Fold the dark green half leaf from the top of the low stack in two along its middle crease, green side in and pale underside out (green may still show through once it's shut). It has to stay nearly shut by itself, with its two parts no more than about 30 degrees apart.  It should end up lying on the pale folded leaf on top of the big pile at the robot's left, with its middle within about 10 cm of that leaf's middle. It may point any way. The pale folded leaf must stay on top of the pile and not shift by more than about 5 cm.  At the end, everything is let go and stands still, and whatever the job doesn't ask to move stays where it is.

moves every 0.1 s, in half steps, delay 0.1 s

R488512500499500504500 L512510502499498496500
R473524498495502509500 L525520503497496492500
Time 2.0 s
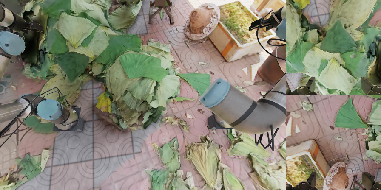C565 R654650418499588548400501497088 L350650414501587549400500501087

R445552496490504518500 L551542507495494482500
R418578493486504526500 L574560510493490477500
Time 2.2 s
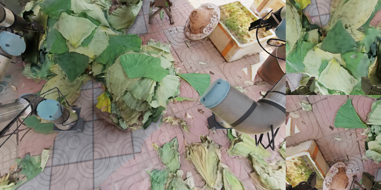C565 R652652418498588547400499498088 L352652414502587549400502500087

R390606492481506537494 L603584514489486467500
R367626491476506544494 L626602516488484461500
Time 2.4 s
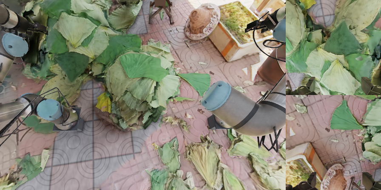C565 R647657418493589545400493499088 L357656415506588548400507498087

R353640489475508548492 L642614518486482456500
R342646486473508550490 L652622519485480452500
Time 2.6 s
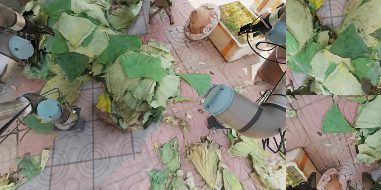C565 R641663418487590541401486500085 L362660416510588546401514495087

R338650487471508553494 L656626518485480450500
R336652485471508553495 L658628518485480450500
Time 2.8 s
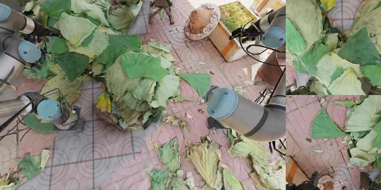C565 R631671417478590537403475503081 L371667417517588544403523491087

R336652485471508553494 L658630518485480450500
R336652485471508553500 L660630518483480450500
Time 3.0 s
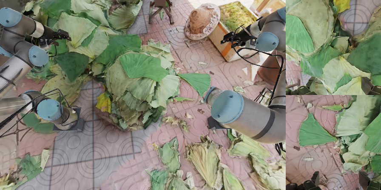C565 R619683416466589531408463507076 L383677419526587542408535485087

R336652485471510553494 L660630518483480450500
R336652485471510553494 L660628518483480450500
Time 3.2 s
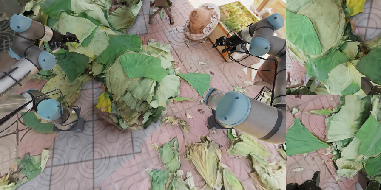C565 R609692416457586526412453511074 L393685420534585540413544479087

R336652485471510553494 L658628518483480450500
R336652483471508553494 L658628516485480450500
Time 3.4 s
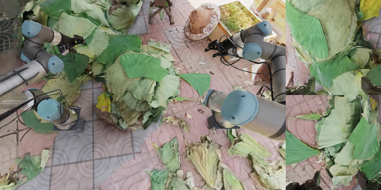C565 R602699415450584523417447515072 L400691421539583539417550475087

R336650483471508553494 L658628516485480450500
R336650483471508553495 L658628516484478448500
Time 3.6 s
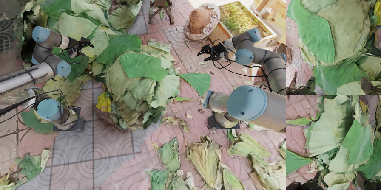C565 R592708415442579520424439520069 L410698422546580539424558470087

R336648481471508553494 L656626516485480450500
R336648481471508553494 L654626514483480450500
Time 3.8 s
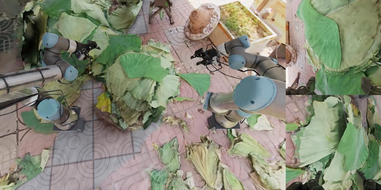C565 R580719414432571516433430526065 L422708424554575538434566464087

R348636481473508550495 L641614512485482454500
R360624482474506546500 L627604510486484458500
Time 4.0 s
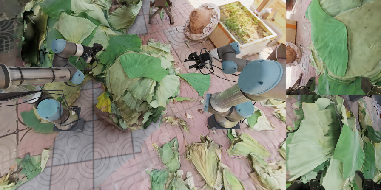C565 R573726414426566514439426530064 L429714425559571538441570460087

R388600482479506537500 L602584508489486465500
R411580484484504529500 L580566507490490473500
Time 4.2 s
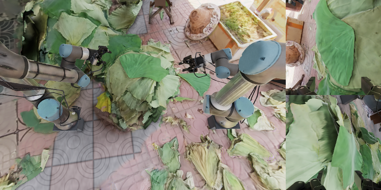C565 R562736413419558511449422536061 L439721426565566539451575455087

R439554486489502520500 L553544503493492483500
R462534491493502511500 L533526503496496488500
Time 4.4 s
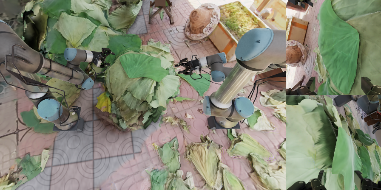C565 R557740412416553510454420539061 L443725426567563539456576453087

R479518493497500507500 L518514501499498494500
R489508495 L510506503
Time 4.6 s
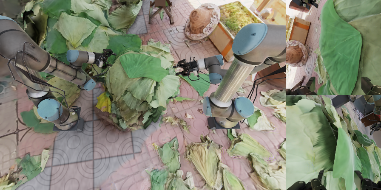C565 R556742412415552510456420540061 L445727426568562539458577452087

R495504497 L506502501
L504500501
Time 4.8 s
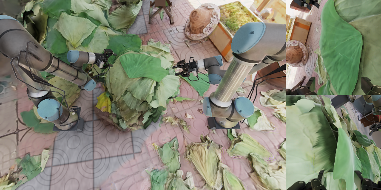C565 R555742412415551509456420540061 L445727426568562539458577452087

hold
hold
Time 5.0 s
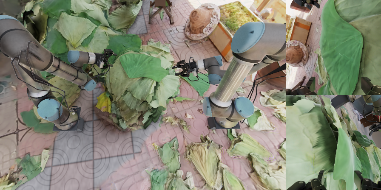C565 R555742412414551509456420540061 L445727426568562539458577452087

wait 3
R486508502
R470518504
R441536510
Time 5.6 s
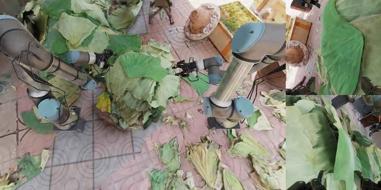C565 R554743411414551509456420540061 L445727427568562539458577452087

R417550516
R403548516
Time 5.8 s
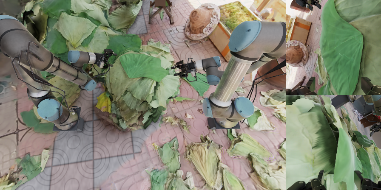C565 R550745412414551509456420540061 L445727427568562539458577452087

R397542515
R409512515498506498500
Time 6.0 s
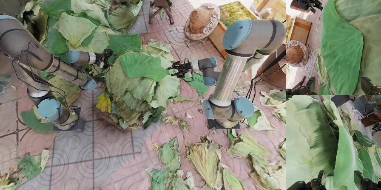C565 R544748413415551509456420540061 L445727427568562539458577452087

R424482517495510497500
R441446523491516495491
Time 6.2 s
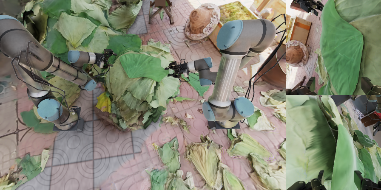C565 R540749414415551509456420541061 L445727427568562539458577452087

R454418529489520492491
R455390541486526490477
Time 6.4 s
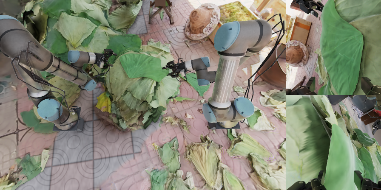C565 R536747415416552511457421543061 L445727427568562539458577452087

R452374549484530488477
R443370557482532488466
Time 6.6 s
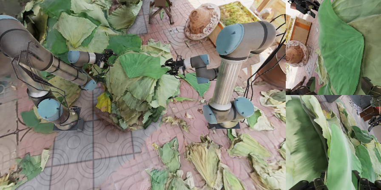C565 R534741417417555513457423548052 L445727427568562539458577452087

R436370562482534488468
R428380565482532488460
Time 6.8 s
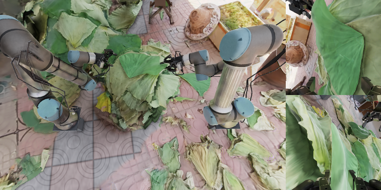C565 R531733420420557517458426553039 L445727427568562539458577452087

R424390565482532488463
R425402567477524483476
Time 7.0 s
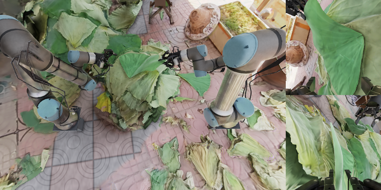C565 R526726424423560520460430559022 L445727427568561539458577452087

R425410571472516476481
R429416583461506469490
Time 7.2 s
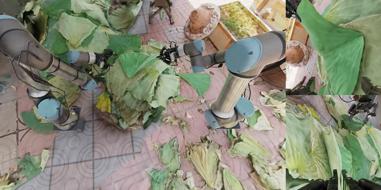C565 R522720428426563521462434564009 L445727427568561539458577452087

R431416595452498464492
R431416611440490460493 L508516497501488492488
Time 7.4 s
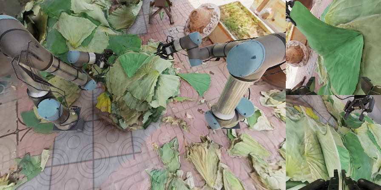C565 R516715434431571516458443571007 L445727427568561539458577452087

R431418623432486459493 L514532496503476481488
R437428622430482464493 L525554492505456467469
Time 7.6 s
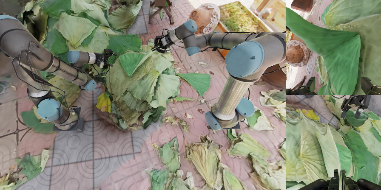C565 R513711440436576508454453575007 L445727427568561540459578452087

R441436622428480466493 L533570487508442456469
R452450602439482472493 L533570487508442454466
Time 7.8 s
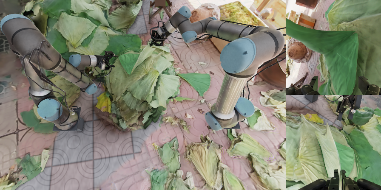C565 R508706449443582492447471580007 L448732426568555549471581449075

R461464582451484479493 L528566486508444454470
R475476554466490487493 L518546487505460467482
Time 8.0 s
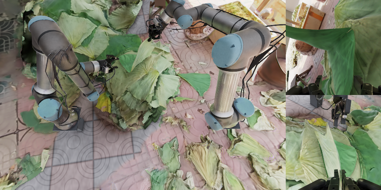C565 R506704454447583482443482580007 L449735426567549556482584448060

R484486531479494493493 L511530490503474477489
R492494515489496495493 L505516493502486488500
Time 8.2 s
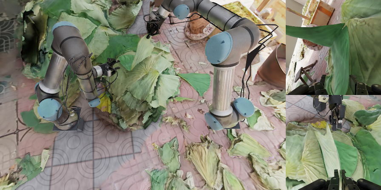C565 R504702458451583473441490580007 L451738425564543563494585448047

R495496509 L504508497501494494500
R499498504 L502504498
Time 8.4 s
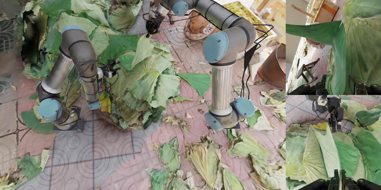C565 R504702459452582470440494580007 L451740425563541566499586449046

hold
hold
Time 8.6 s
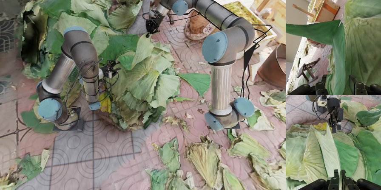C565 R504702459452582470440494579007 L451740425563540566499586449046

hold
hold
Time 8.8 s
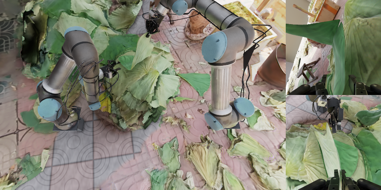C565 R504702459452583470440494579007 L451740425563540566499586449046

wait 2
L509510505503496495500
L517522508507490489500
L533538520512486484500
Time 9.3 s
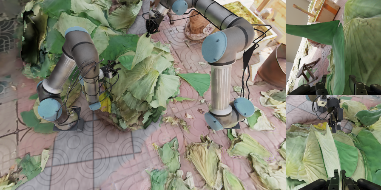C565 R504702459452583470440494579007 L452740425563539567501586449046

L547554530513482480500
L555554543512484482500
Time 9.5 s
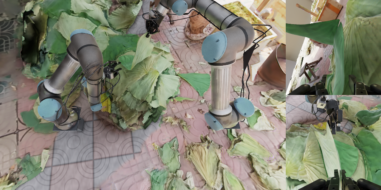C565 R504702459452583470440494579007 L453742426563536569504587451046

L560552554508488487500
L554542553505492491480
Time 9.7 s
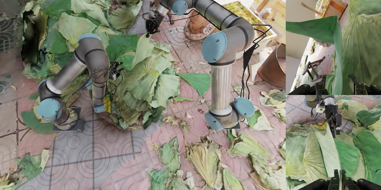C565 R504702459452583470440494579007 L458746429561531573510588454046

L546532550503496495480
L530522538502498498460
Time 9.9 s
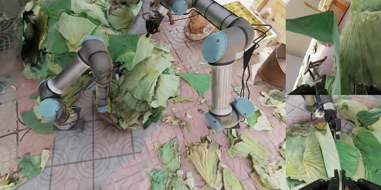C565 R504702459452583470440494579007 L460748431561529574512588455046

L520516527502498500460
L510510517500500500465
